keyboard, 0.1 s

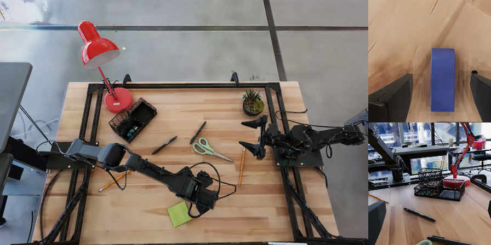R 238 833 339, -98 -1 22, 22 7 97, 80. L 68 1006 153, 28 94 19, 54 1 -84, 43. Camera 1026, 1 91 42, 100 -1 0

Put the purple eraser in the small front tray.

L> x4
